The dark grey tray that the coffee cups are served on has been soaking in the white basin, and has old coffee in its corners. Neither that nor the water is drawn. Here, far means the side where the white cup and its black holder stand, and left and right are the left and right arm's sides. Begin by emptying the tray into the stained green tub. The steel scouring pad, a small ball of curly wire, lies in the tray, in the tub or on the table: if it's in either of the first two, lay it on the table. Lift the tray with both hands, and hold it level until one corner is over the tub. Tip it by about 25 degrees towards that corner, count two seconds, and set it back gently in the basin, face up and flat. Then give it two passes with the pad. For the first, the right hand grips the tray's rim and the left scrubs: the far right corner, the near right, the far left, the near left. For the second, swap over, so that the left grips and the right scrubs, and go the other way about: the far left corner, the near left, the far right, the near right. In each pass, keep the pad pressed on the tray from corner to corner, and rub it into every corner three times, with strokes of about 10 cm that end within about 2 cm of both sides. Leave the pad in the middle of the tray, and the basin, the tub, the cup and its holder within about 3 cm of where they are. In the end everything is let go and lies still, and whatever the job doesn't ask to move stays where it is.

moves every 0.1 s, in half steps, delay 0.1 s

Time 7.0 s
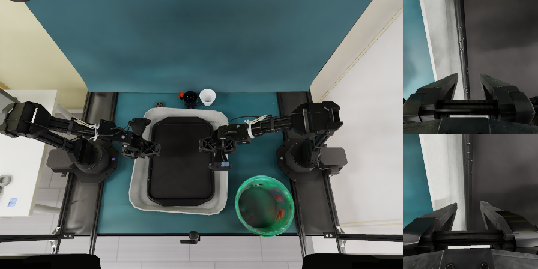C566 R513746337490599501401490499036 L441745332513599501599487498036

R494492501 L495500498
R496492500 L494500501
R498494501 L495498503
R498496501 L494500501
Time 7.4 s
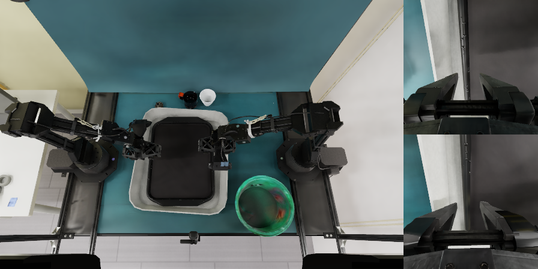C566 R512745337489599501401489499036 L441746331512599499599488500036

R498494501 L494498501
R497494499 L494500501
L494502501
L496502500
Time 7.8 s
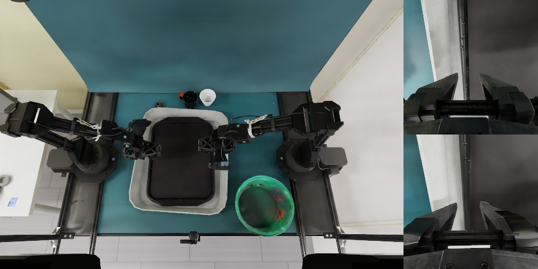C566 R512744337488599501401488500036 L441745331513599499599487501036

L496504500
L496504500
hold
hold
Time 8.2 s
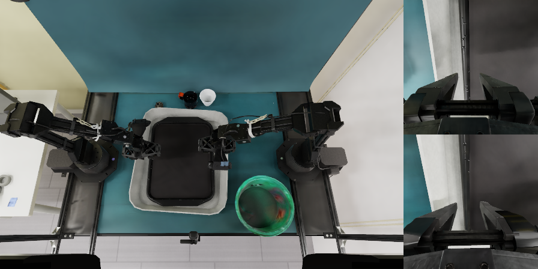C566 R512744337488599501401488500036 L440746331512599499599488501036

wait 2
R513518500 L491516500
R525534500 L482534500
R528554501 L487546500
R522562502 L489554501
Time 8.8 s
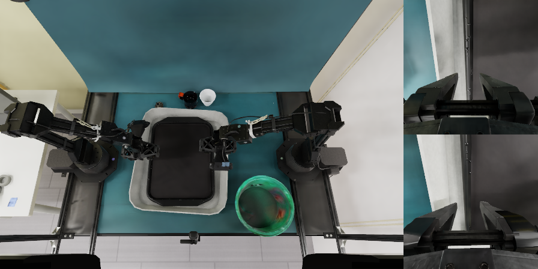C566 R513747337487599501401487500036 L439749331512599499599488501036

R516564501 L496552500
R515564503499498494500 L496548500
R510556502499498494500 L502542499
R507552501499498494500 L507536501
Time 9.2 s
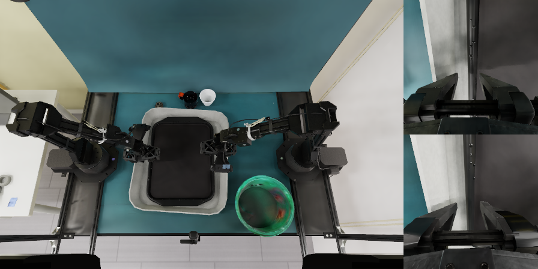C566 R513755337486599500401486500036 L438759331512599499599488501036

R503548501499498494500 L511532499
R501544502 L509530500
R501532502 L504522500
R499518503 L502512499
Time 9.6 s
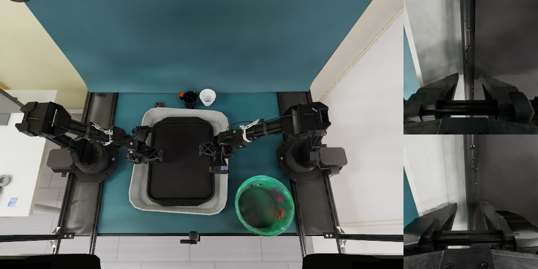C566 R512761337487599500401487500036 L441763331513599500599487501035

R502512504 L497506499
R505510502 L497504499
R505510502 L497504499
R506512503 L497502499
R503508501 L497502499
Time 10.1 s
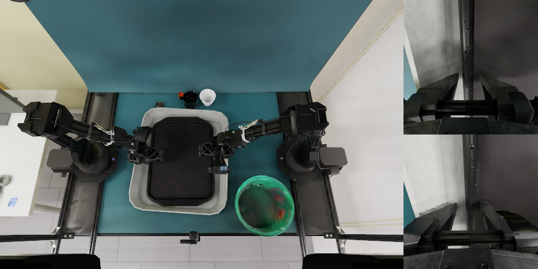C566 R512762337488599500401488500036 L441763331513599500599487501035

R504506503 L497504499
R503504501 L497502499
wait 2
L496502500
hold
R497500499500500500489 L497498499501500502489
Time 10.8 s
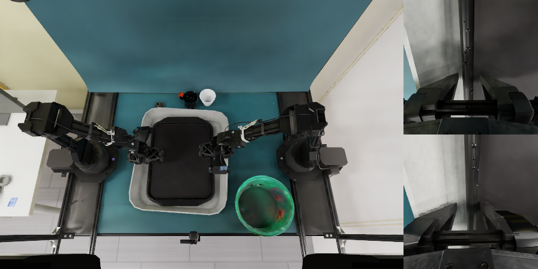C566 R513762337488599500401488499036 L441763331513599500599487501035

R494500501500500500489 L497496499501500502489
R493498499500500500470 L500496500500500500470
R497500499500500500475 L504496498500502500475
R506504499501500497487 L499498498500500500485
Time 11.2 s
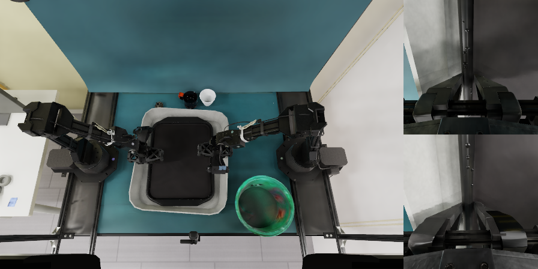C566 R511762338487599500401487499015 L441763331512599500599488501016

R506504499501500497487 L497498499500500500485
R506504499501500497486 L497498499500500500485
R508476498 L497470499
R506448499 L497442499
R510418497 L502412499
R511400499 L502398499
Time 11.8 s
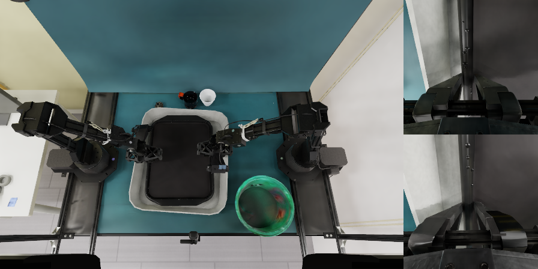C566 R510754338486599500401486499015 L440755331512599500599488501016

R515394499 L504392498
R515392499 L506392499
R544408497 L530406498
R568420496 L556418495
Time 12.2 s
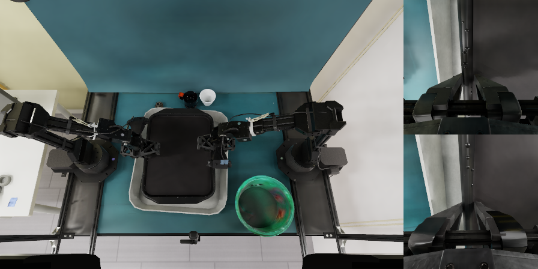C566 R512736337486599500401486499015 L442737331512599500599488501016

R594450494 L584450492
R609478493 L600476493
R618496493 L606492492
R620500492 L606496492
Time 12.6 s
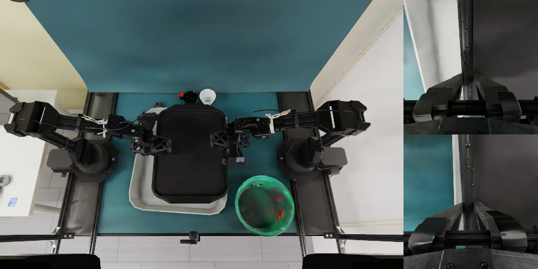C566 R528730336486599500401486499015 L458731330513599499599487501016

R618502493 L605498490
R618504493 L605498490
R618504493 L605498493
R615506492 L605500493
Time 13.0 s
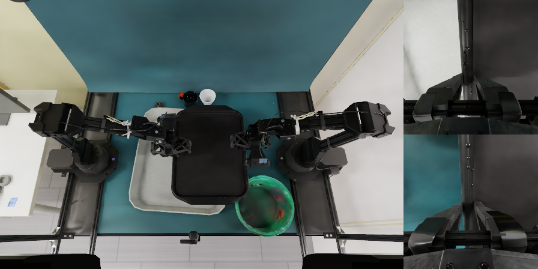C566 R545729335486599500401486499015 L475731329513599499599487501016

R597498492504500500490 L586482491505500504490
R580492494510500502490 L566462493509498504490
R549486495513500504490 L537446492513498504490
R529486494516500505490 L516438492517500502490
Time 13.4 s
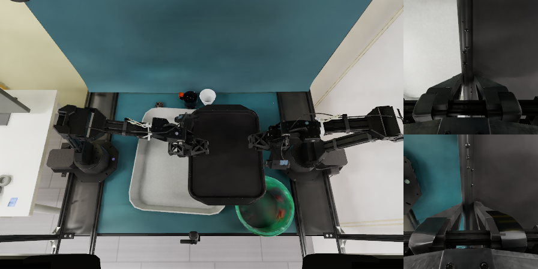C566 R560727335482598504402482500014 L490728328511599502599489500016

R518486495516500505490 L507432492517500502490
R518488495516500505490 L506428490517500502490
R518488495518500504490 L508426489519500501490
R516488496518500504490 L507424487519502501490
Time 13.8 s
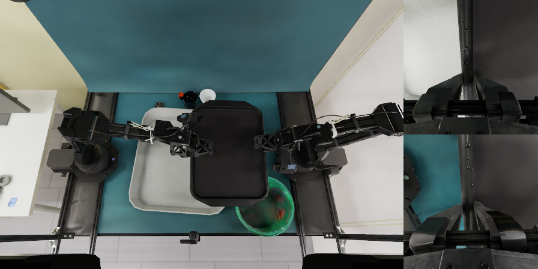C566 R561722334473595513404473498013 L492719327507599512600493499016

R518488495518500504490 L508424485518502500490
R517488493518500504490 L508424485518502500490
R517488493518500504490 L509422479517502498490
R518490495520500503490 L509420479517502498490
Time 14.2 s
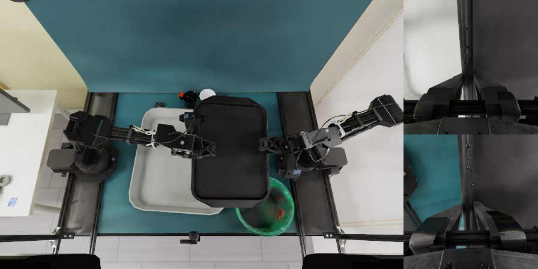C566 R563717332465591523406465495013 L494709325504597524600496497014

R518490495521500505490 L510420477517504498490
R517490493521502505490 L511418474517504498490
R513498495513502500490 L506436481512504496490
R512506501509502495490 L500454487506502495490
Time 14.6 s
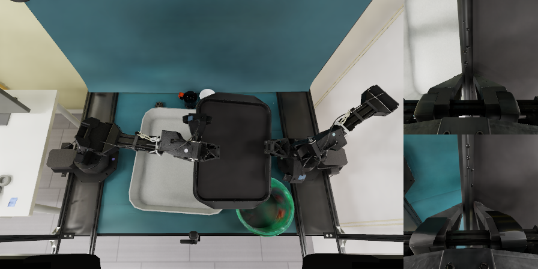C566 R564714330459586530409460491013 L496702323502595532600499496013

R511512503505502493490 L497464495503502492490
R508512503503502492490 L498466492501502493490
R509512500503502492490 L498466492501502493490
R509512500503502492490 L496468493501502493490
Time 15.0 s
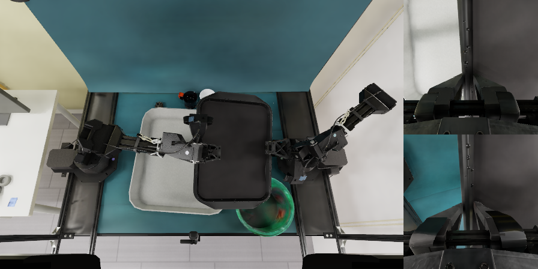C566 R564713331459585531409459491013 L496701323501594533600500496013

R509512500503502492490 L496470493501502493490
R510514502503502492490 L496468493500504491490
R510514502503502492490 L496468493500502491490
R509512500503502492490 L496470493501502493490
R507512501503502492490 L496470493501504493490
R509512500503502492490 L496468493501504493490
R510514502503502492490 L496470493501504493490
R509514500503502492490 L495470491501502493490
R507512501503502492490 L496470493501502493490
R507512501503502492490 L496470493501502493490
R510514502503502492490 L496468493500504491490
R507512501503502492490 L496468493500504491490
R509512500503502492490 L496468493501502493490
R509512500503502492490 L496468493501502493490
R509514500503502492490 L495470491501502493490
R507512501503502492490 L496472493501502493490
R509512500503502492490 L496472493501502493490
R509514500503502492490 L496470493501502493490
R509514500503502492490 L496472493501502493490
R509512500501502493490 L495472491501502493490
R507512501503502492490 L496470493501502493490
R507512501501502493490 L496472493501504493490
R507512501501502493490 L496470493500502491490
R505524504495502487490 L489496501493502490490
R502534508488502481490 L482518509486500490490
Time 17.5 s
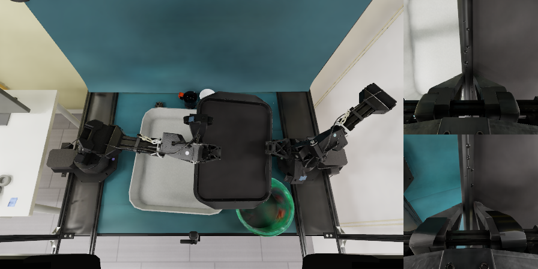C566 R565714331460586530409460491014 L496702322502594533600499496013

R498540510482504478490 L477536516479498491490
R497542511479504477490 L475544517477498491490
R497542508479502477490 L477552516477498491490
R499544507479502477490 L481554515477498491490
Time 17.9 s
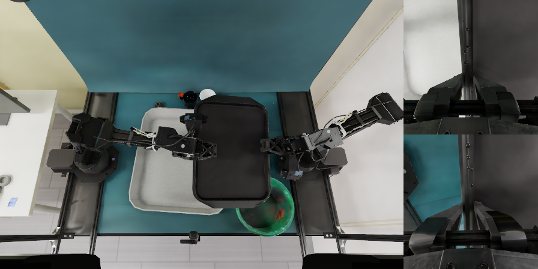C566 R563718332467592522406468494014 L494710325506597523600495497014

R500546504479502477490 L482558514477498494490
R500544504479502477490 L484560513477498494490
R500544504477502478490 L485564510477498494490
R500544504477502478490 L487564509477498494490
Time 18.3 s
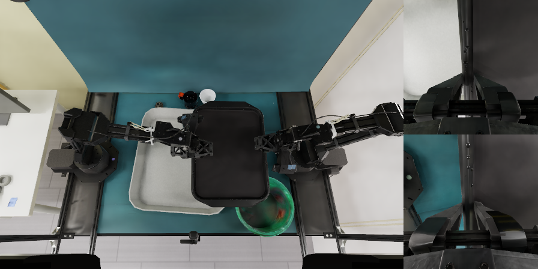C566 R562724334477597510403477497014 L492722327509599510600491499015

R470536502484502481490 L458548511482500496490
R440528502488504486490 L429530515487502496490
R413516502495504491490 L404510514492502497490
R405510504499504494490 L396500516496502497490
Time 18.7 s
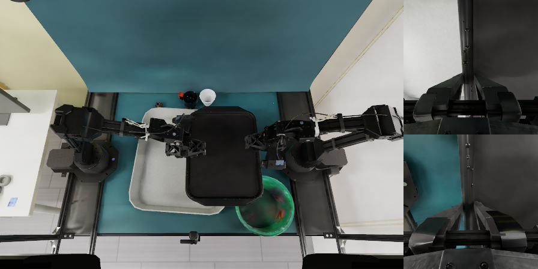C566 R555729334485599501401485501014 L484731328511599500599489499016

R400506503 L391496516499502498490
R400506503500504496490 L392496518499504498490
R402504502500504496490 L391496516
R403506501500504496490 L393498515499504498490
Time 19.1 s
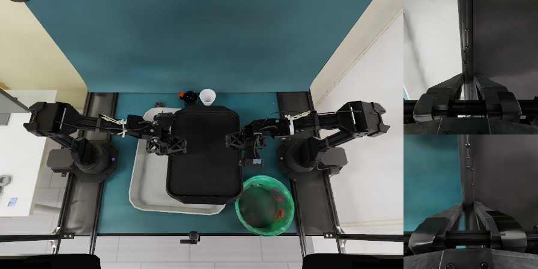C566 R536729335486599500401486503014 L465731331511599499599489497016

R405510500500504496490 L395502514
R408514501501504497490 L396508516500504500490
R430542500500504496490 L417540514
R452566498 L434570512
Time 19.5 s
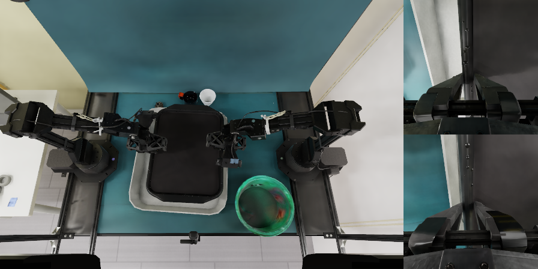C566 R518731336486599500401486505014 L447732333512599499599488495015

R478588498 L461594507
R498596496 L478602505
R507598496 L490604503
R509594495 L493602504
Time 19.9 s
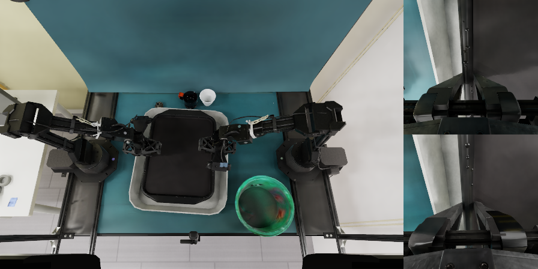C566 R512746336487599500401487506015 L441746334513599499599487494015

R509576495 L494584505
R509558495 L495566503
R510542497 L495550503
R509534495 L495542503
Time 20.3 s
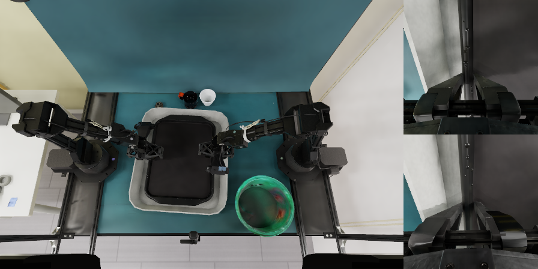C566 R512759336487599500401487506015 L441760334513599499599487494015

R509520495 L492528502
R509508495 L493516504
R507502496 L493510504
R507502496 L494510501
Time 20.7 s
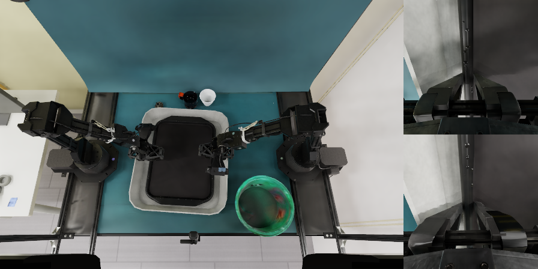C566 R512762336487599501401487506015 L441762334513599499599487494015

R508502494 L495510503
R507504496 L495510503
R506502495 L492508502
R506502495 L493506504
R504500495 L493508504
R504500495 L493506504500500500516
R506502495 L495506503500500500516
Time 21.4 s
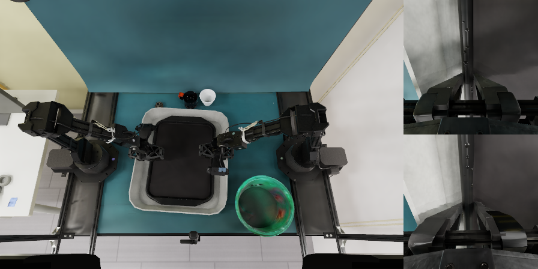C566 R512762336487599501401487506015 L442762334513599499599487494016

R504500495 L493508504499500503513
R506502495 L501504502
R506502495 L503502501
R506502495 L502500499
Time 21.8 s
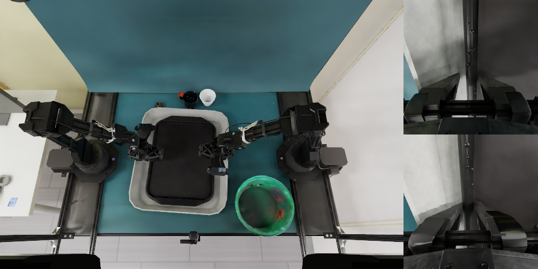C566 R512762336487599501401487506015 L440763334512599499599488494030

R505500497
R506502495 L501462502
R506502495 L503424501
R504500495 L506390515501516497500
R504500495 L511372530502534495500
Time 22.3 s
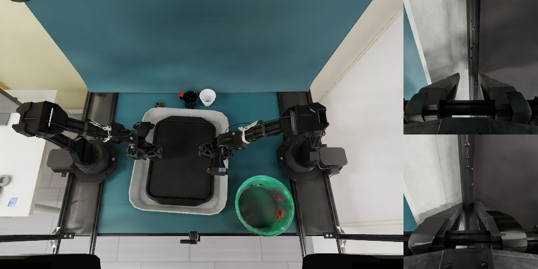C566 R512762336487599501401487506015 L439757335510600498599490492031

R505500497 L516404553503558494500
R504500495 L515442569505576493500
R503502496 L517466577504582491507
R503500496 L518472578503584492507
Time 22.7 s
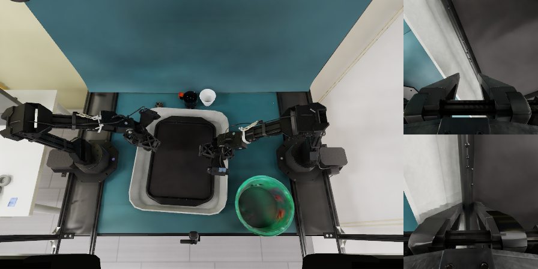C566 R513762336487599501401487506015 L439743344510599496587490452032

R503500496 L519476580503584494507
R504502498 L519476580505584493500
L522478581504586491505
L519478580504586491500
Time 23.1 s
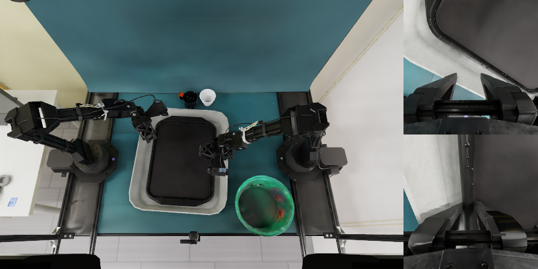C566 R513762336487599501401487506015 L440741360509599493540490409042

L518484583504584491505
L520486582504584491500
L520490582505584493505
L518492583507586492500
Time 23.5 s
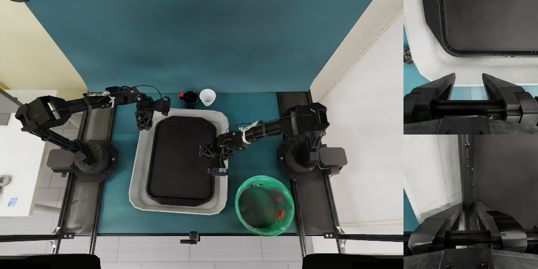C566 R513762336487599501401487506015 L442741374506599490484491402048

L518496583507586492500
L519498585507586492500
L518500586507586492505
L518500586505586493505
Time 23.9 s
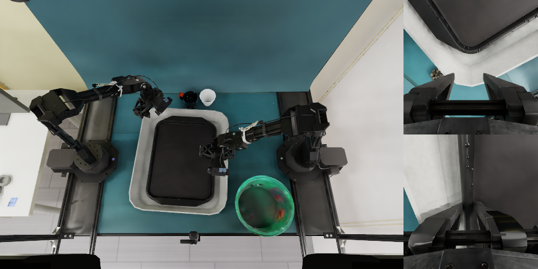C566 R513762336487599501401487506015 L443743387503599490432495427051

L518500586507586492506
L515502585507586492500
L516498575507574492500
L515496569506564495500
